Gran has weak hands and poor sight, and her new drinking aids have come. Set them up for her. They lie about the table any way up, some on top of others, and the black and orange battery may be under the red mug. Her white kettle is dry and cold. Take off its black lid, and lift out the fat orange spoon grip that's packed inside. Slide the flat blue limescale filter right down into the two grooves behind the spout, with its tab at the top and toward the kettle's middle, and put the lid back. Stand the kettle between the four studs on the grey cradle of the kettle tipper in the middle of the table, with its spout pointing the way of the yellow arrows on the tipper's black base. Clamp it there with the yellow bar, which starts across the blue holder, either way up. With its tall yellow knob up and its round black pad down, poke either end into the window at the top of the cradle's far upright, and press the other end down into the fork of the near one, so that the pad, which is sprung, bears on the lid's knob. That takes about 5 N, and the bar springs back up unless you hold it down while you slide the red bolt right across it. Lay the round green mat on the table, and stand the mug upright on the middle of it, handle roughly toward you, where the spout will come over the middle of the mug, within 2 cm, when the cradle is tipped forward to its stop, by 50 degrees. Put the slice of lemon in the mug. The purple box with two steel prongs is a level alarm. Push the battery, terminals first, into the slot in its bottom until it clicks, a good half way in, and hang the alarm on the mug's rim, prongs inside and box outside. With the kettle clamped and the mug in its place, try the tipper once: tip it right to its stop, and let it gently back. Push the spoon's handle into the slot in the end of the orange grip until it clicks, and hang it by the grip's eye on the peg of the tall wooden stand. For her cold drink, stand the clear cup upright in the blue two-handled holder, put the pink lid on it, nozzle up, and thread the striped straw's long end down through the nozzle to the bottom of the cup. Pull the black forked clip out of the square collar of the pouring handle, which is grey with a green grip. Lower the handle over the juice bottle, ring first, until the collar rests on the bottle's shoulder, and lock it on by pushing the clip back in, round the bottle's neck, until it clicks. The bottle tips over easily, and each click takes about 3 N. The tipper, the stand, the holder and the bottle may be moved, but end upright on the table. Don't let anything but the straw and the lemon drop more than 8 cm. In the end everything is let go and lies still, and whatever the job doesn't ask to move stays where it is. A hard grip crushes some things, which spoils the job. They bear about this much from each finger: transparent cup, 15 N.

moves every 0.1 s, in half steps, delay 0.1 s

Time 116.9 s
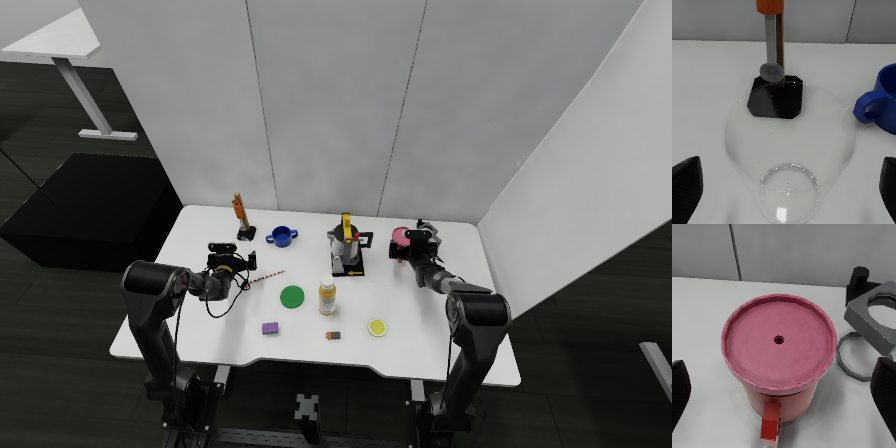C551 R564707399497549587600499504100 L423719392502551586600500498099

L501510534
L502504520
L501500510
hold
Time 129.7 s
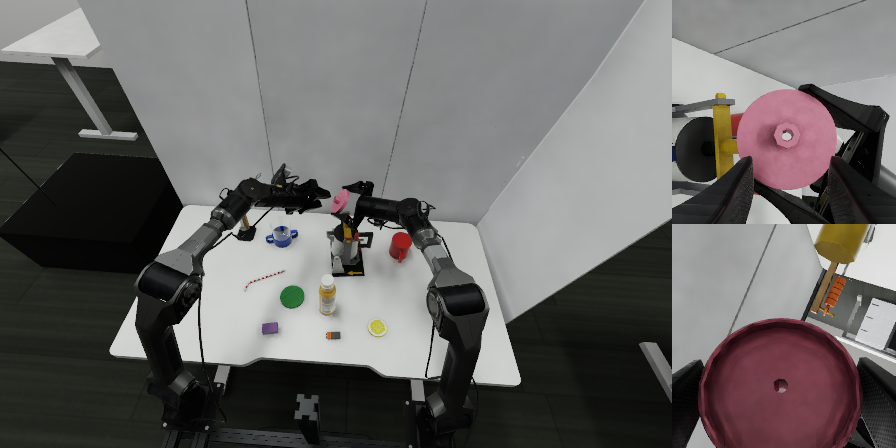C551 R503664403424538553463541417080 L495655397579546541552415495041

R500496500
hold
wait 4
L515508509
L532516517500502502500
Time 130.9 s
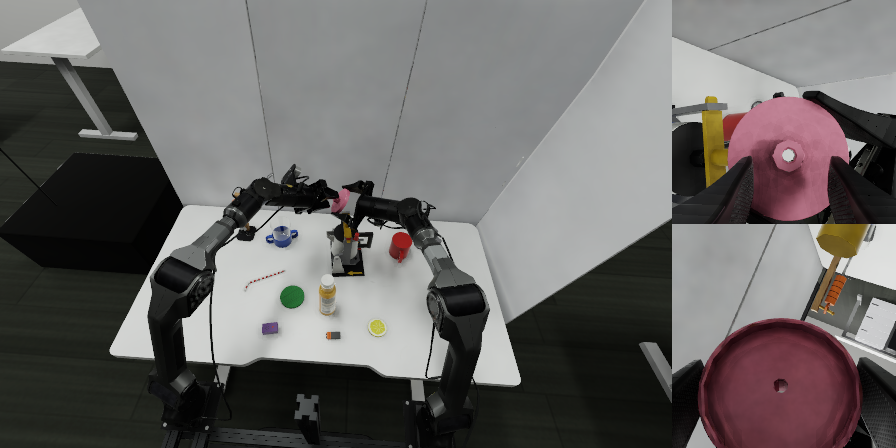C551 R503663403424538553463542417080 L502659400580547539552415495041

L513506511
L507500507
L502498504
L500498504
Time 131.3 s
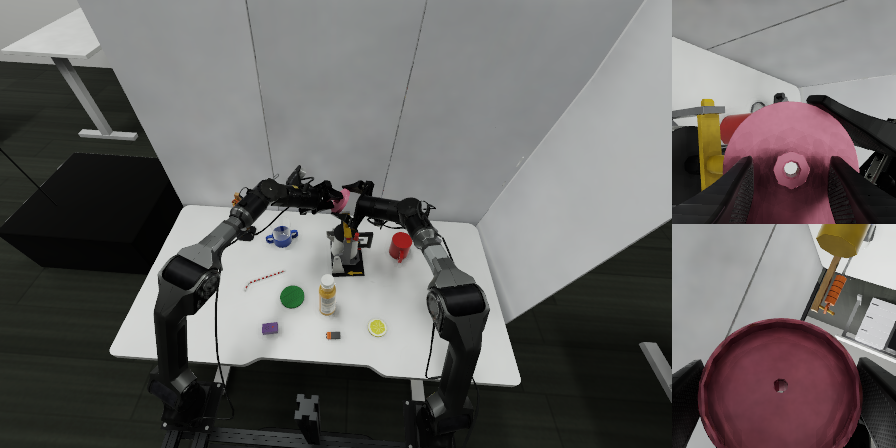C551 R503663403424538553463542417080 L504661401579547539552415495041

L500498504
hold
L500498504502500502465
L500500502502500500465
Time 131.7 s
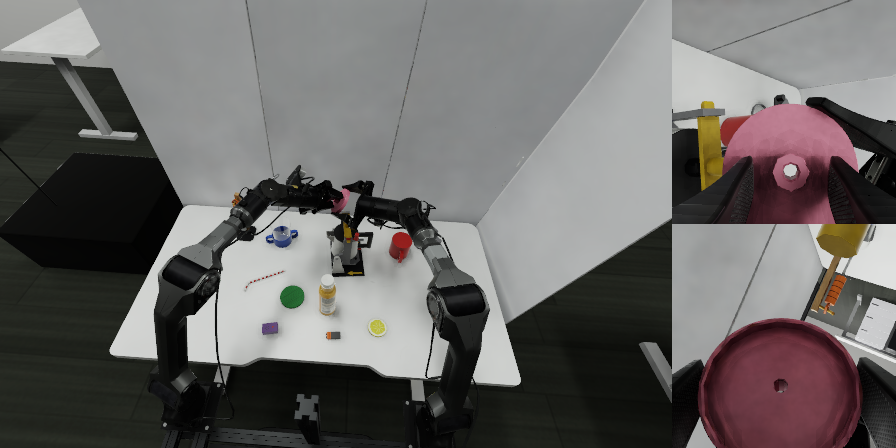C551 R503663403424538553463542417080 L504661401579547540553415495034

L500500500500500500480
L500502500500500500488
L500502500500500500488
L500500498500500500488
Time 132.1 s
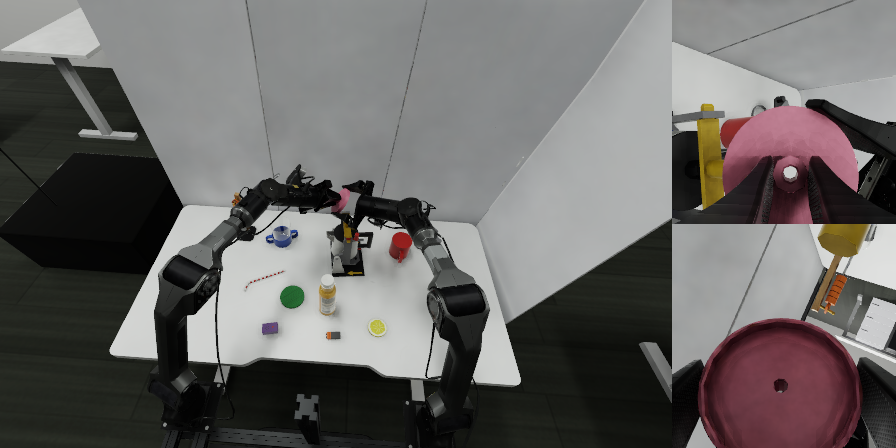C551 R503663403424537553463542417080 L504661402579547540553415494019

L500500498
L500502500
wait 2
R500500500500500500520
R500500500500500500520
R500500500500500500514
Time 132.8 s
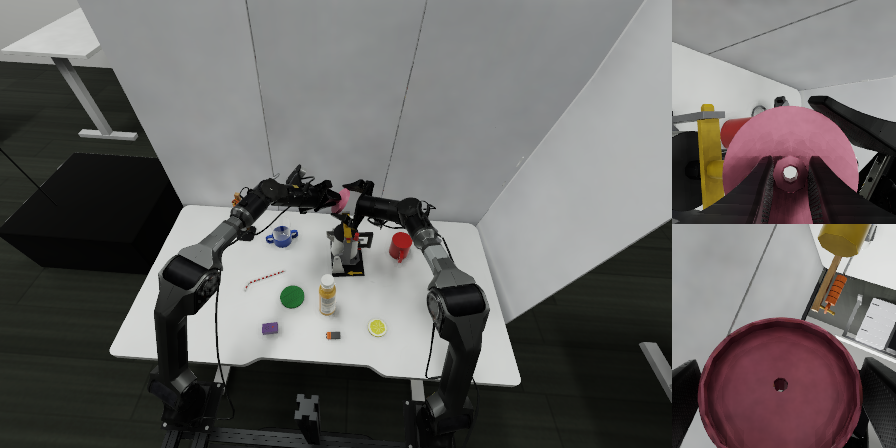C551 R503663403424537553463542417092 L504661402579547540553415494019

hold
hold
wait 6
R521492486 L487518507503502512490
R538484475 L473536514506502524490
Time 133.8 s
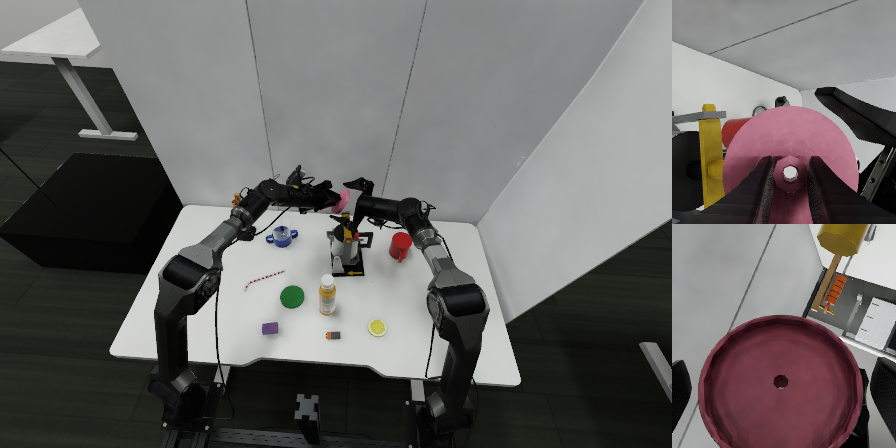C551 R503663402424537553463542417100 L504661402579547540553416494019

R571494462509496483500 L446566527512504541490
R597508459517492468500 L425586537515504555490
R600548475529484441500 L401596545515504563490
R593582490537478422500 L390596550514504567490
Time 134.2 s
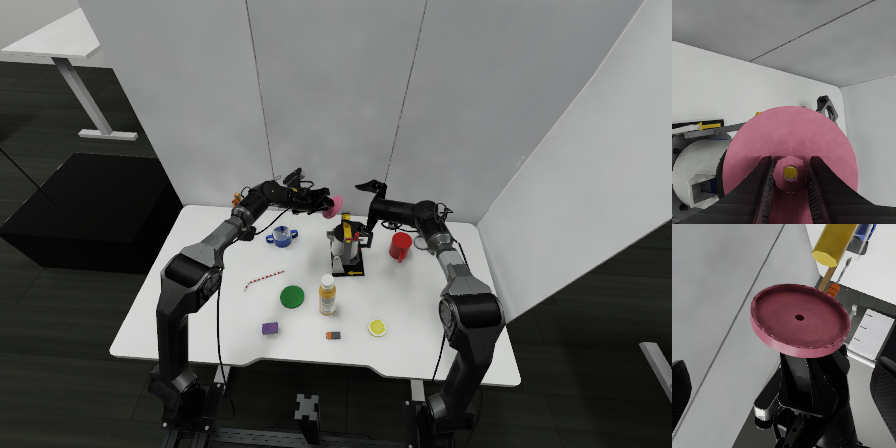C551 R514661397427541554469550419100 L497671404568561541570429488019

R587602503540470410500 L380590549512504569490
R583606507540466408500 L374582547512504569490
R585598513538462408500 L369574545510504569490
R590598516536460409500 L365568544510502567490
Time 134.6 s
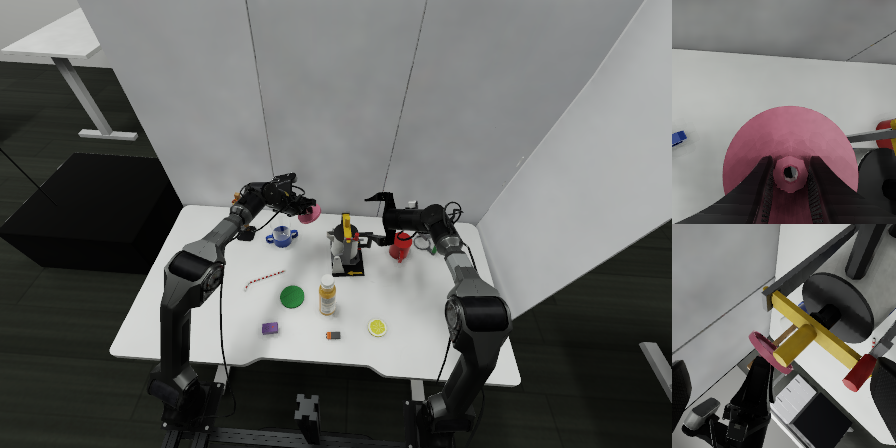C551 R527675395440560553512572432100 L479687411544579543590461481019

R592596516532454407500 L373562539507500562490
R592592514530452407500 L383558534507500556490
R593584512526448409500 L420560521503500538490
R593578512524444412500 L449566512500500522490
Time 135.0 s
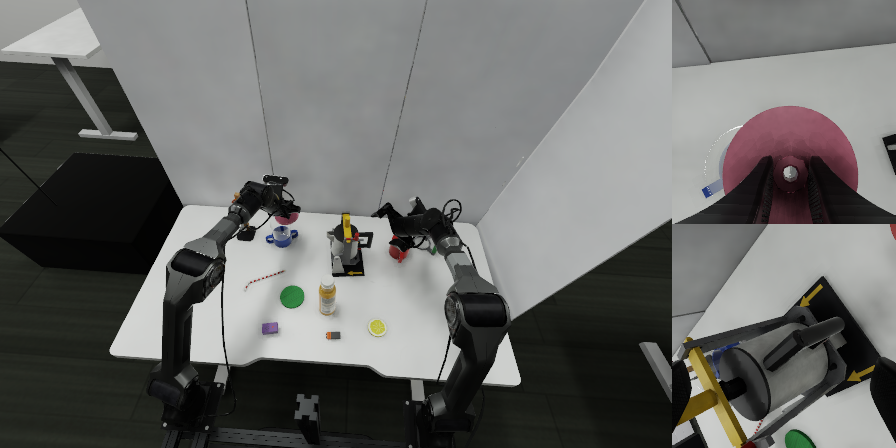C551 R541688397460575552563564456100 L460696417518587547597492478019

R593574512520440412500 L475548508501500510490
R593570512516438412500 L485526507
R588568514513440417500 L489508507
R582568519511440421500 L489502507
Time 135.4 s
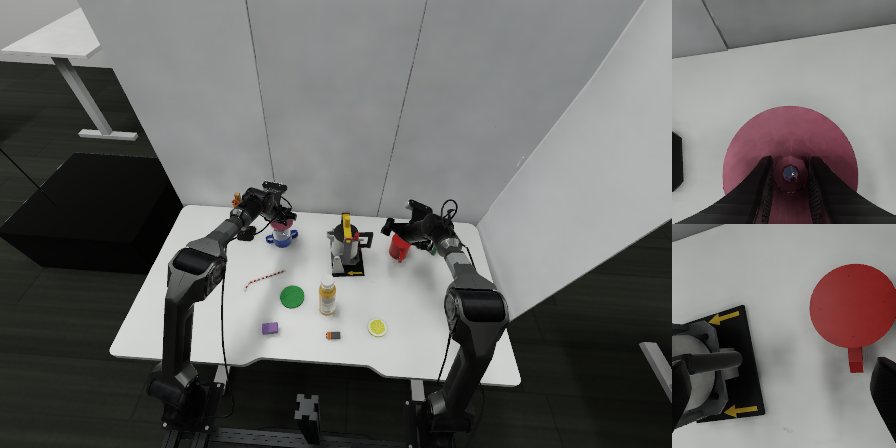C551 R555698398479583551595530490100 L457703417513588546597497477019

R557572529507458443500 L488502505
R533576537503474466500 L488502505
R519556530501490484500 L490502505
R512528521501496492500 L492502503
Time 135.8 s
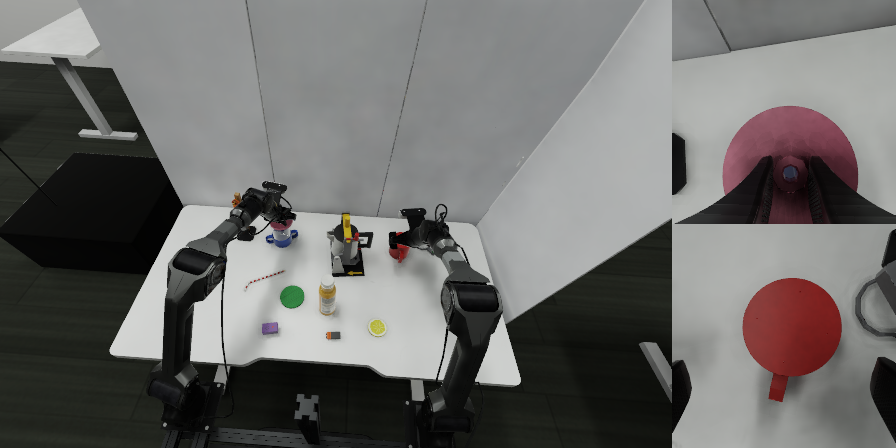C551 R563710401491587549599503513100 L456703417512588547597498477019

R509506515504498496500 L496502502
R507498513506498495500
R507500511506498495500
R507500511
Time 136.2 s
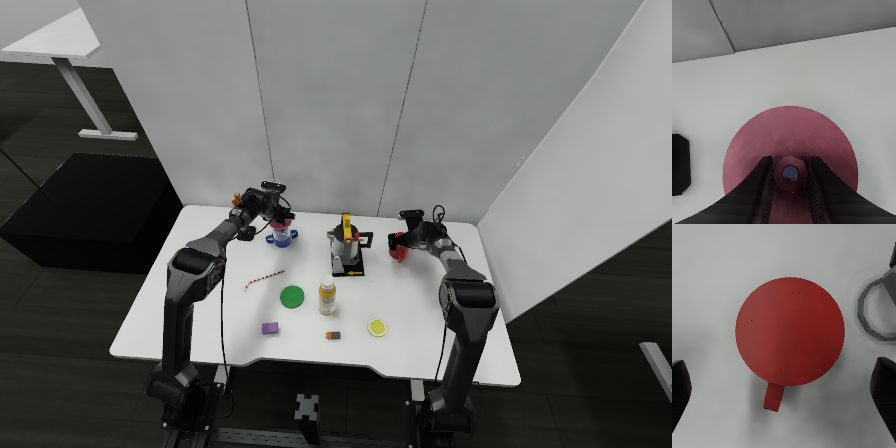C551 R563712402491587549599501515100 L455704418512587547597499477019

R507502507
R504504504
R504502502
hold
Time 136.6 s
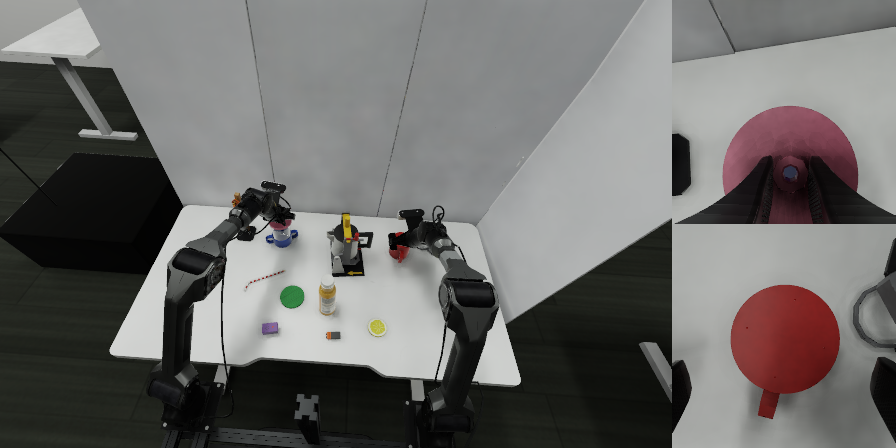C551 R564712403492586551599500515100 L455704418512588547597499477019

hold
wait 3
L498506500
L496512500
L496518500498498500490
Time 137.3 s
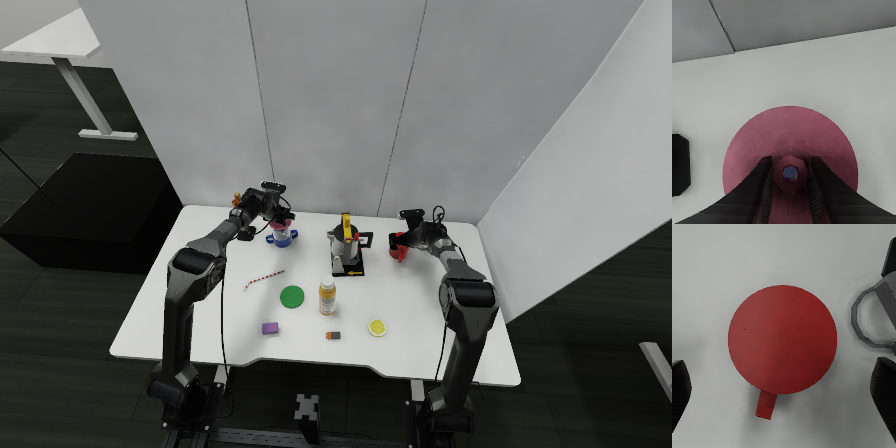C551 R564712403493586551599500515100 L455704418512587547597499477019

L496522498
L498516496
L498510496
L498506498
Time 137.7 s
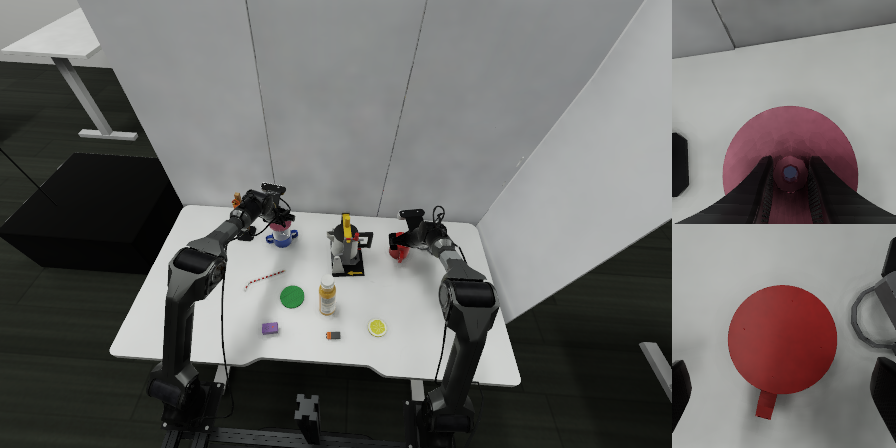C551 R564712403493586551599500515100 L455706418512588547597499478019

L498504498
L498510498
L500514498
L500518498
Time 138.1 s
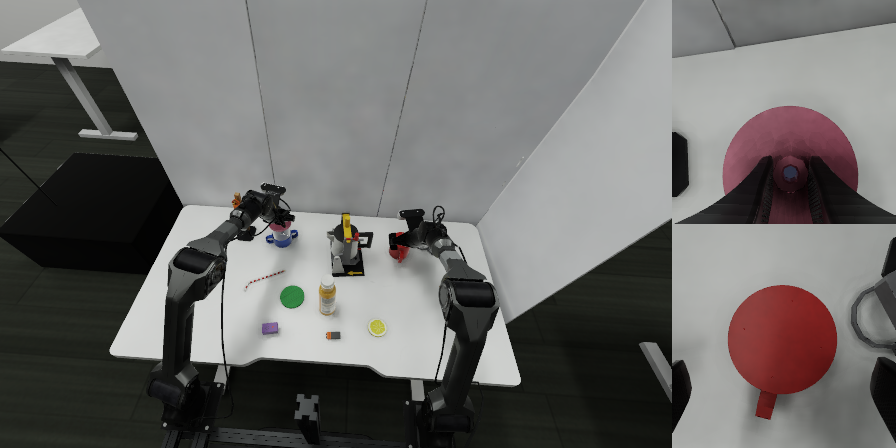C551 R564712403493586551599500515100 L455707418512588547597499478019

L500520498
L500516498
L500510498
L500504498
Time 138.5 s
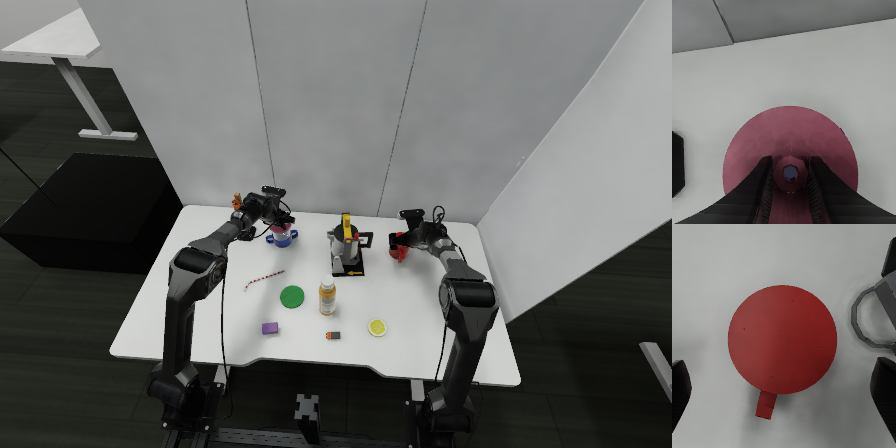C551 R564712403493586551599500515100 L455709418511588546598499478019

hold
hold
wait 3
L500502498500500500514
L500502498500500500514
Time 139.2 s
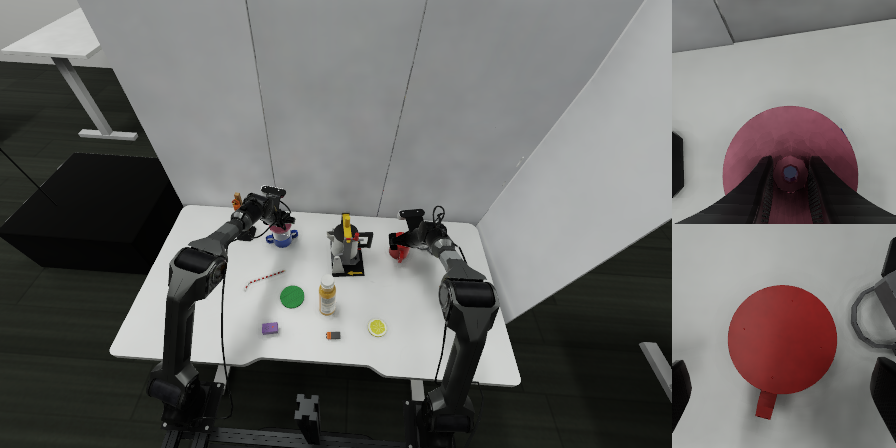C551 R564712403493586551599500515100 L455709418511588547598499478020

L500500498500500500510
hold
L500496502
L502496502
L502496502
L500496502
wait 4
L499476488
L496456476
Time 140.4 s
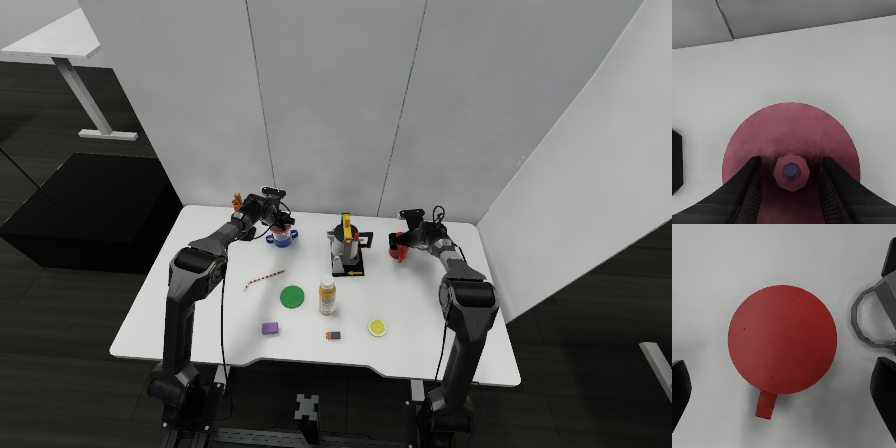C551 R564712403493586551599500515100 L454710418511588546598499478031

L491448445489488491500
L489454415475476484500
L493500394455456472540
L502540383442442461540
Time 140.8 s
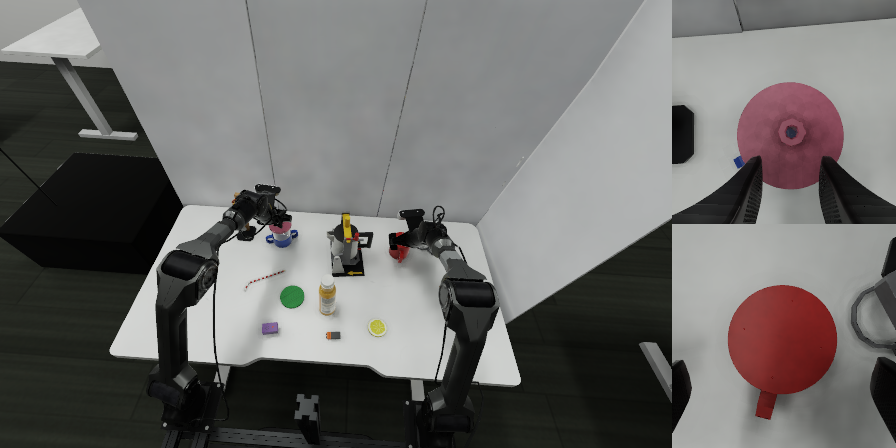C551 R564712403493586551599500515100 L453701410512589543599493486039

L508566381434432458540
L512570381430428460535
L516560382429426464522
L520550384429426466508
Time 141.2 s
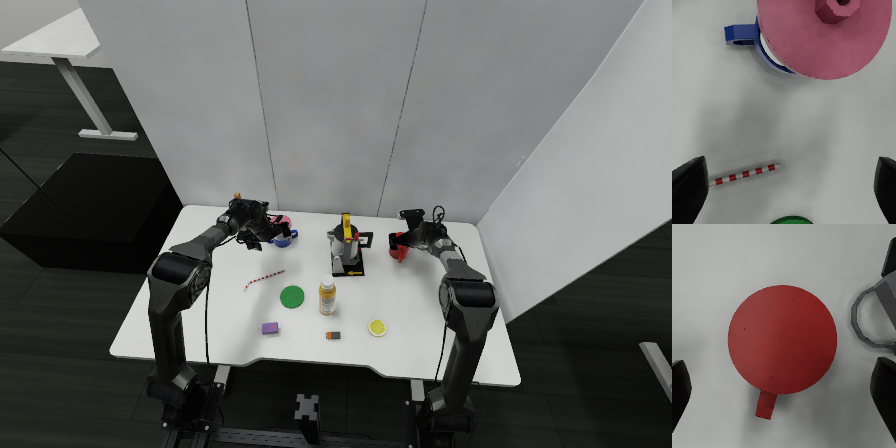C551 R564712403493586551599500515100 L455709392521596518592475529096

L526540385429426470500
L528532385427426472500
L535528391428430476500
L539528394428434478500
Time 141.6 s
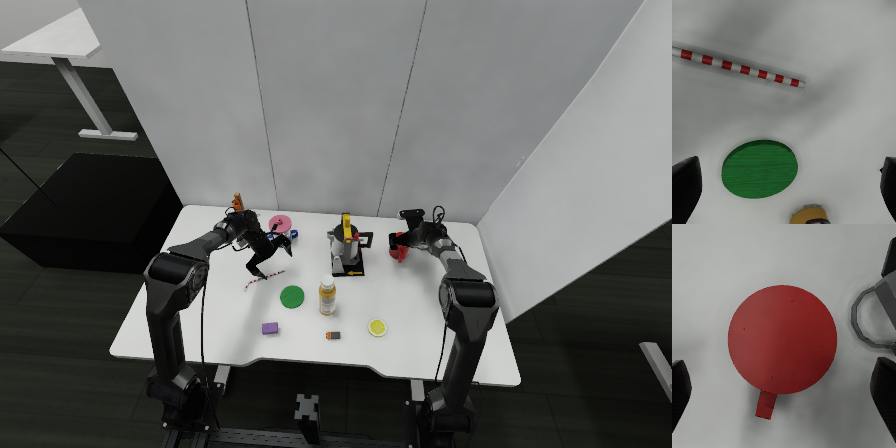C551 R564712403493586551599500515100 L459716376534594494566481572101

L541540420448454484500
L541552440467472491500
L529542465482488496500
L518530480490496499500
